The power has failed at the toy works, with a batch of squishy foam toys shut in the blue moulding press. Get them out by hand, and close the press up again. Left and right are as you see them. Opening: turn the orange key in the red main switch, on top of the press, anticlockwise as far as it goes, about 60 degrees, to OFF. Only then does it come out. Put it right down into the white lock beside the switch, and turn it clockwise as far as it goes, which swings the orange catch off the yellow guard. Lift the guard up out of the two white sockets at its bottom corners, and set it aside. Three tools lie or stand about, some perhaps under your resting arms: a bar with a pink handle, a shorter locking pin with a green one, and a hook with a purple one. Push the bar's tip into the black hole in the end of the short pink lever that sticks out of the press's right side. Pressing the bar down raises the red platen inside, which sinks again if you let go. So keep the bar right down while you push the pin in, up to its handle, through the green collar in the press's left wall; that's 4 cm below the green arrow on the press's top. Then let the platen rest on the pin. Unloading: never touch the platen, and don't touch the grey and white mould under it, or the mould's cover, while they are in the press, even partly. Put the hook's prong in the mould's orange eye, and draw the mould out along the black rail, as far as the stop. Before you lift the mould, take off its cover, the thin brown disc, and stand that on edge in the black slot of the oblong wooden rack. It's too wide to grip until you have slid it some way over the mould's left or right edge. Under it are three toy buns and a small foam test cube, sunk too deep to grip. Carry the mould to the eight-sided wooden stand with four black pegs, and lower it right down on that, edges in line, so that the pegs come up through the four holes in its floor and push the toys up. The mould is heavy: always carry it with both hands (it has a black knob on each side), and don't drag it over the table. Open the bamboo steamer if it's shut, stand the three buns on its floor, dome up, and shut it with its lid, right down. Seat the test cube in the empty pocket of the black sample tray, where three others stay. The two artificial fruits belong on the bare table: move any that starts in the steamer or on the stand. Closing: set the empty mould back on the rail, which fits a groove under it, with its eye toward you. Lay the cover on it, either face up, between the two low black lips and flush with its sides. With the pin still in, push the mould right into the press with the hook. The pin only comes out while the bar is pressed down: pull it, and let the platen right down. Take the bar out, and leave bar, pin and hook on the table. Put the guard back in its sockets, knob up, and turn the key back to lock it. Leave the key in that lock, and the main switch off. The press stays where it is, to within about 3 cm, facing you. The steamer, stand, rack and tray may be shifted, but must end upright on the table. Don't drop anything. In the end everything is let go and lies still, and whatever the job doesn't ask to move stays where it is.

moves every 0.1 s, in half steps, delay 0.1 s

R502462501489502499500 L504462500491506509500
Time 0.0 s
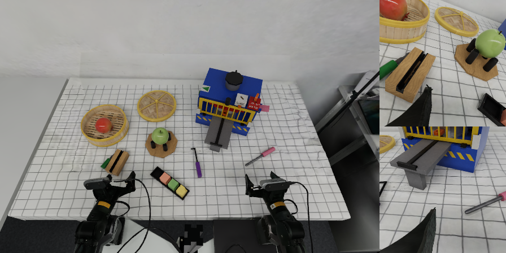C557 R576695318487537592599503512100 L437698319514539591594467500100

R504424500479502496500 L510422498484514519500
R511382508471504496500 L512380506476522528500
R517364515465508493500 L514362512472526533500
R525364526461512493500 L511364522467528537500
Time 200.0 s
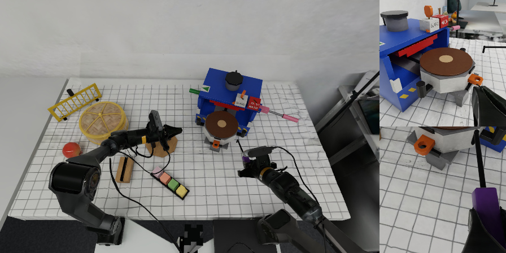C557 R562687326484575564597500525022 L496676361593519531531500405000

R465504468502508501490
R458506469502510501490
R451508468502508501490
R440516476500508500490
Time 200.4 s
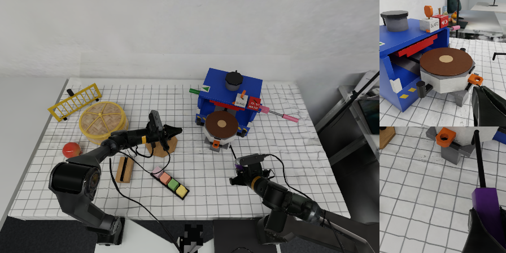C557 R552688318483575564597501525022 L496675361593519531531500405000

R433520485500508500490
R462516521502508501490
R492512550504506502490
R505504546
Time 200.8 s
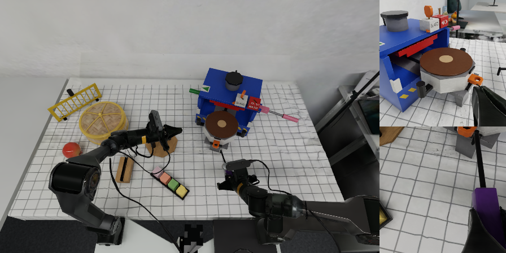C557 R546692321485575564598502521022 L496675361593519531531500405000

R504500527
R505500512
R508500506
R508500506
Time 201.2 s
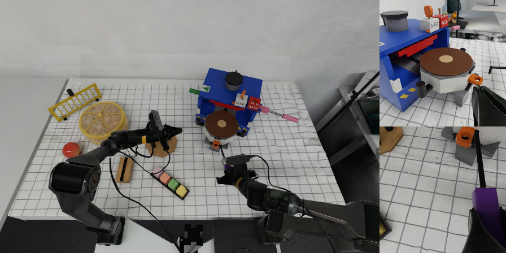C557 R546692323483575565597502522022 L496675361593519531531500405000

R506500505
R505500503
R504500502
R504502502
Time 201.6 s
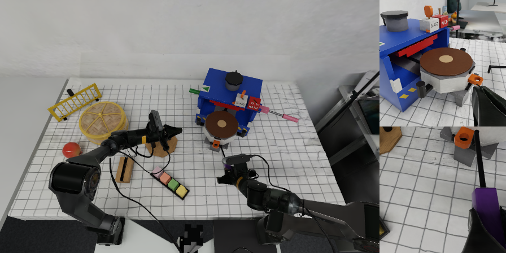C557 R546692323484574565598502522022 L496675361593519531531500405000

hold
hold
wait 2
R505504516
R510510532
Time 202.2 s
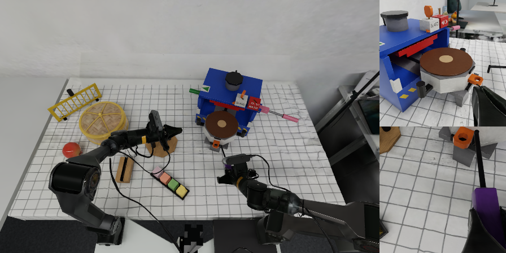C557 R547692324485574565598501521022 L496675361593519531531500405000

R511512544
R508510545
R506506544
R505504543
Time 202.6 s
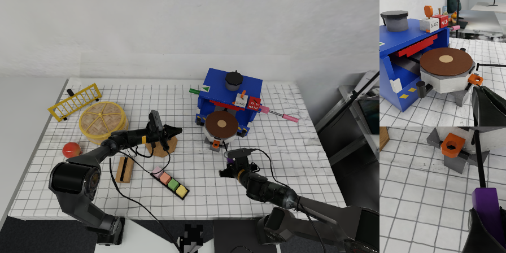C557 R550695332487575565598498521022 L496675361593519531531500405000

R506498548
R509494557
R511490565503502504490
R513490570504502505490
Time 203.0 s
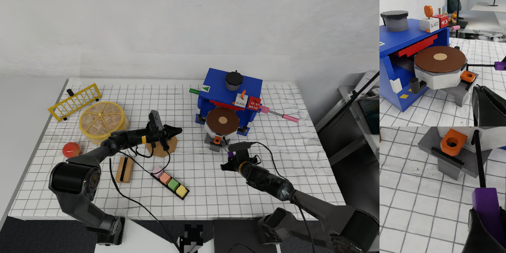C557 R552697339487576564597497523022 L496675361593519531531500405000

R513488574503502506490
R514486577503502506490
R513484579505502507490
R513484579505502507490
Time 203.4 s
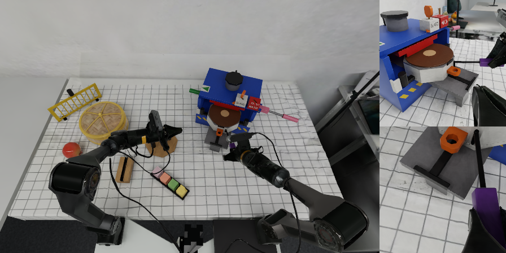C557 R556698350488577563597496524022 L496675361593519531531500405000

R515482580507502508490
R514480582507504508490
R514478582507504508490
R514476582509504509490
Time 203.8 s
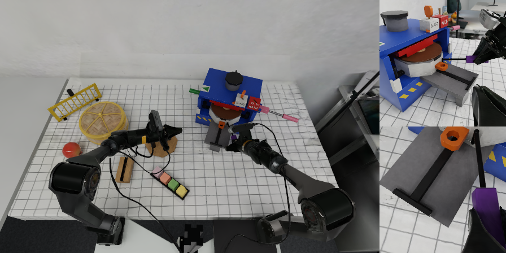C557 R559699361488578561597496524022 L496675361593519531531500405000

R511476574509504509490
R510476566509504509490
R509476561511504508490
R508474558510506507490
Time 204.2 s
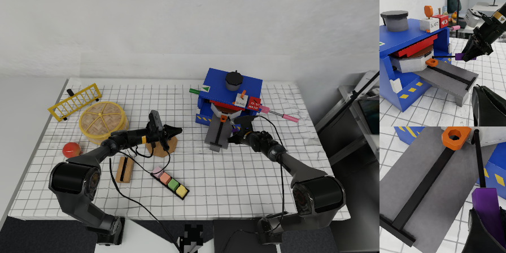C557 R562699370486578561597498525022 L496675361593519531531500405000

R509474557510506507490
R511472557511506508490
R506474544510506507490
R503472533510506507490
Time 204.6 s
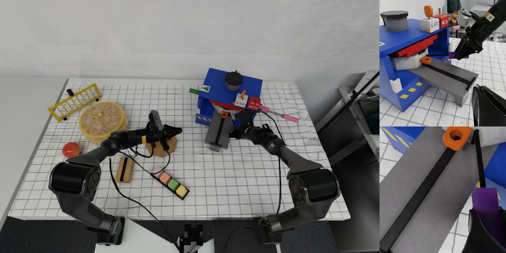C557 R563699375486578561597498525022 L496675361593519531531500405000

R500472525510506507490
R501474521510506507490
R501474521510506507490
R501474521510506507490
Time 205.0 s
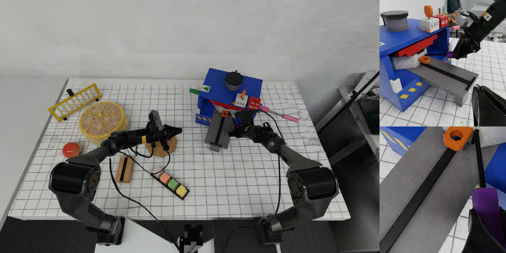C557 R563699375486578561597498525022 L496675361593519531531500405000

R499474520511506506490
R501478516509504505490
R501482512508502502490
R500488509
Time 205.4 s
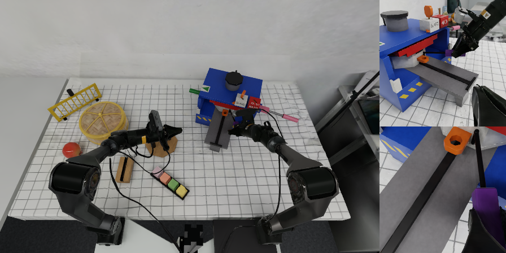C557 R563697377485576563597500522022 L496675361593519531531500405000

R500490504
R500492504
R500492504
R500492504
R500492504
R500492504
R500494504
R500494504
R501494503
R501494503
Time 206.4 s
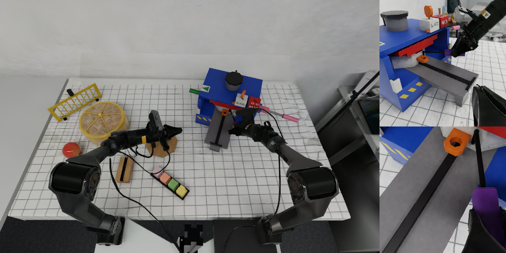C557 R563697377485576563597500523022 L496675361593519531531500405000

R501494503
R501496503
R501496503
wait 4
R491498470
R481498441
R473486409
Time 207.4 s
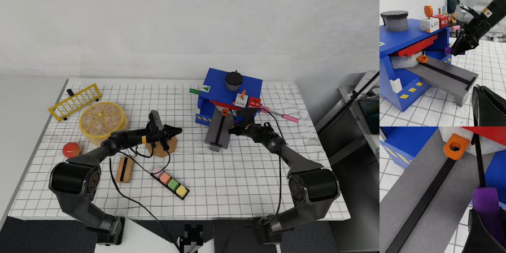C557 R562693376486571569598500520022 L496675361593519531531500405000

R470490381488496498490
R513504367487504495490
R561540356481514493490
R605594354476526490490
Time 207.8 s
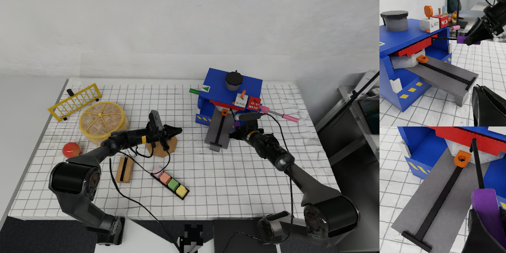C557 R562683362485564575599504517022 L496675361593519531531500405000

R627616361474532489490
R621626403476530490490
R606628440480524490490
R571616472481514493490
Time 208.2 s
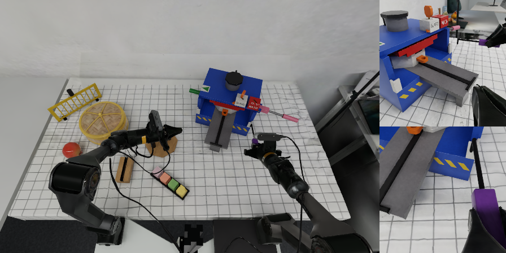C557 R582694349500564577600503497022 L496675361593519531531500405000

R544608485479508493490
R536618505476506494490
R538634518475508496490
R531638505475508496490
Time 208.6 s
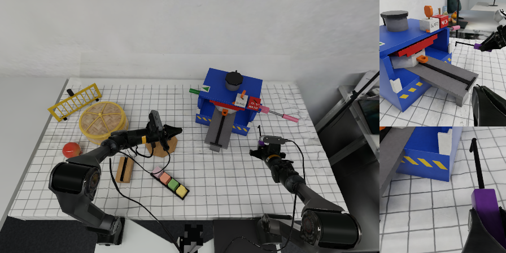C557 R589704356506562578600502491022 L496675361593519531531500405000

R518630491477504497490
R504618475477500497490
R497614462474498498490
R493594453471496499490
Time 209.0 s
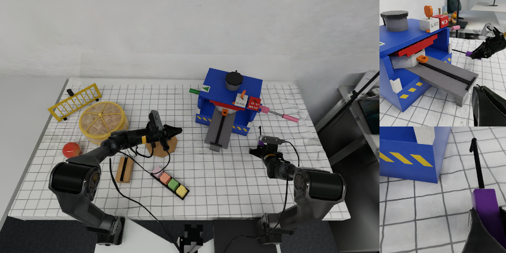C557 R592716361508560579599503487022 L496675361593519531531500405000

R491576448471496499490
R491566448470496498490
R490566445469496499490
R490566445469496499490
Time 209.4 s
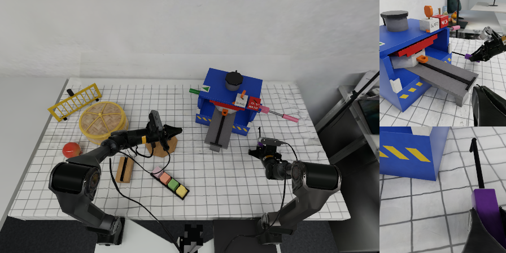C557 R593717361509560580599503487022 L496675361593519531531500405000

R490566445469496499490
R491556452471496499490
R493538467480496499490
R495522479488498501490
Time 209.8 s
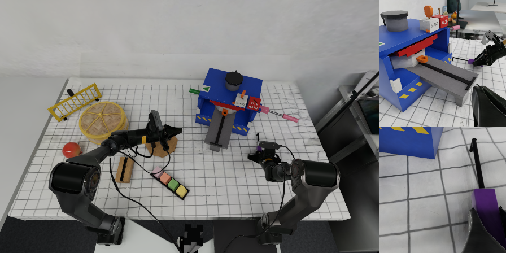C557 R592723356508567574599501489022 L496675361593519531531500405000

R496514487491500500490
R496514487493500501490
R496514487493500501490
R497512489493500501490
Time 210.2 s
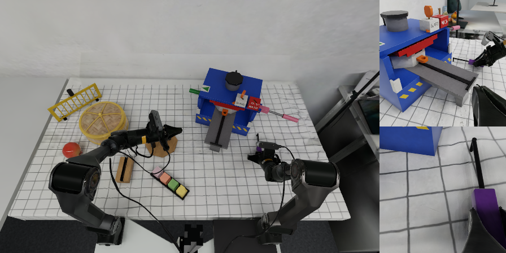C557 R592723356508567574599500488022 L496675361593519531531500405000

R497510489493498501490
R498510490
R499508493
R498506495
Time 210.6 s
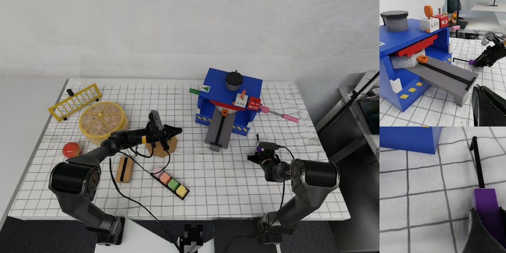C557 R592723356508568573599500488022 L496675361593519531531500405000

R498506495
R499504497
hold
hold
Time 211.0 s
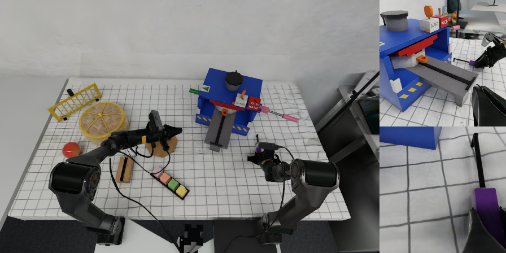C557 R592724355508569572599501489022 L496675361593519531531500405000

hold
hold
hold
hold
R502498501503502499519 L504508531519498512540
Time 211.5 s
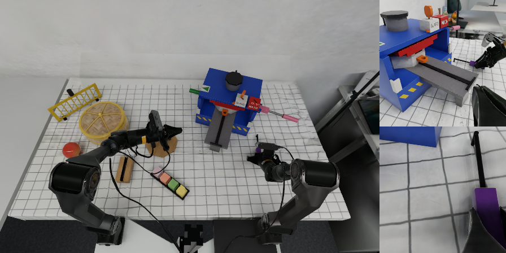C557 R591724355507570571599501489022 L496675361593519531531500405000

R502498501503502499519 L511514562536494526540
R501496503503500499515 L513526592553490537528
R503488511507502499500 L513536604558488544508
R502456488508504502500 L514538611562486546500
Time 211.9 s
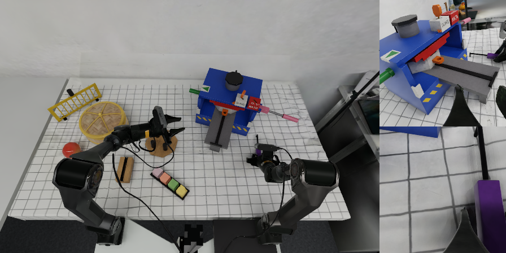C557 R591726353507572569600500490039 L498676373588525539532530410039

R501424464507506504500 L513536613563484544500
R511382465512522515500 L514534611563484544500
R524354481517538527500 L514534611563486544500
R534336495521554538500 L514532611563486544500
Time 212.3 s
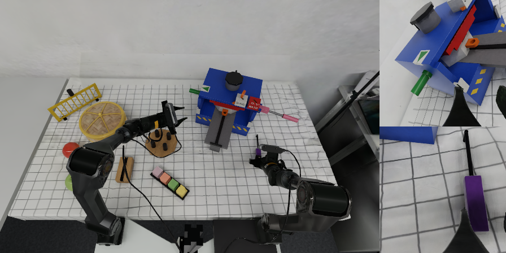C557 R592713346509571569598507480039 L500679391578528555525568430039

R539324507522560545500 L512532610563486544500
R544332516517564549500 L512532610563484544500
R543346520513564554500 L513532608561484543500
R547376531511564557500 L512528594554486539500
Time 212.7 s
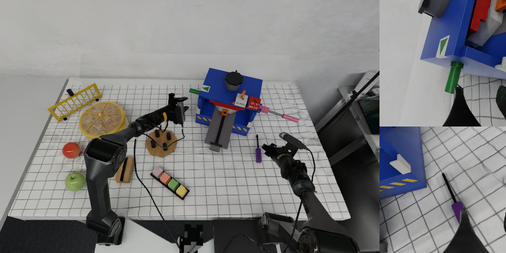C557 R600687348517572567576534444039 L503683410567522571506594466039

R549396541511562557500 L509524582547488536500
R552428556512562558500 L506518548527492521500
R555450567512562558500 L504514522512496511500
R560472579512560558500 L503510506
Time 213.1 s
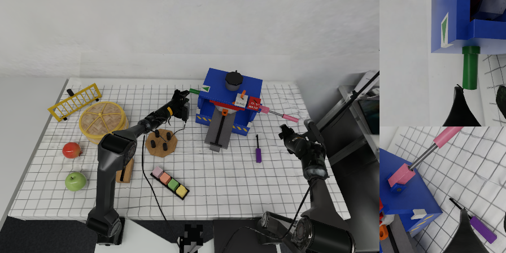C557 R607679354517576563542552426039 L503685418562518577495598481039

R563486587515560558500 L506508501
R567504600518560557500 L506508501
R570516609521560556500 L504510500
R566516602522554548500 L504508500
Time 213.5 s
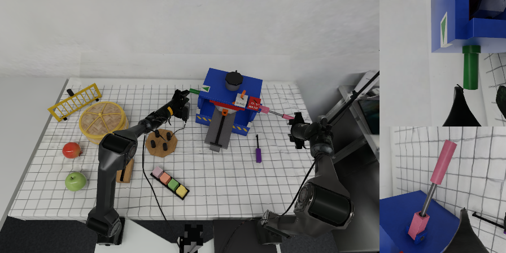C557 R617684368512580558496559420039 L504685418562518577495598482039

R563508596524548540500 L502506501
R544490566521532520500
R528474542517518507500
R518466525514508498500
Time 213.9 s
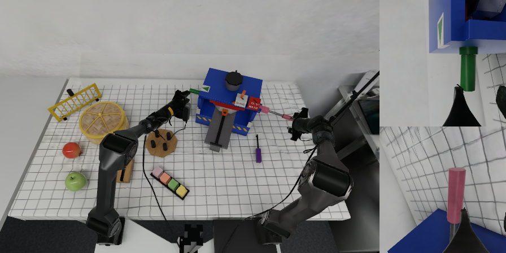C557 R623690378509580560469559426039 L504686418561518577494598481039

R515464519513506496500
R513466518512504495500
R514466516512504495500
R510470514509504496500
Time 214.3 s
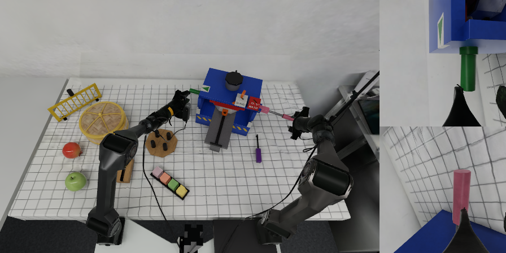C557 R624688379511578562469561428039 L504686418561518577495598481039

R507480508506502497500
R503488504
R502492501
R500494500
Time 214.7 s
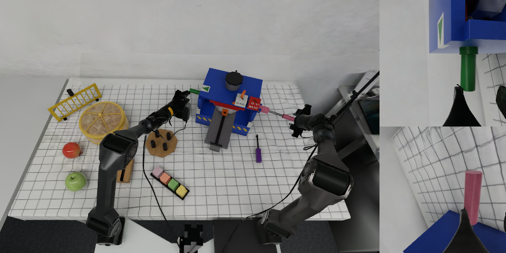C557 R625686380512577563468563429039 L504686418561518577495598481039

R500494500
R501496498
hold
hold
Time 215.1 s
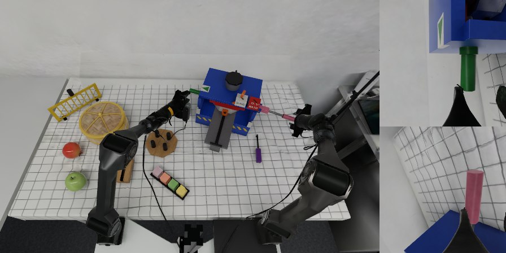C557 R625686381512576564469564430039 L504686418561518577495598481039

hold
hold
R502520517 L517504520
R505538534 L532506539
R506554548 L543510552
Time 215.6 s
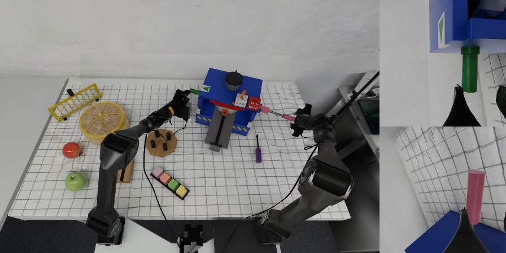C557 R626687382513576564469565430039 L506686421561517577495598482039

R504564554 L547512552
R500548538 L533510533
R497528523 L516506513
R494514511 L506504501
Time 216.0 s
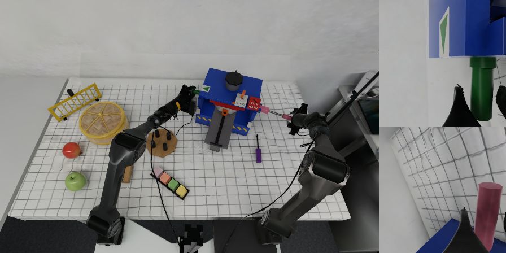C557 R627694388513576564469564430039 L512688428561518577495598481039

R495510506
R495512506
R495512506
R495510504
R497506501
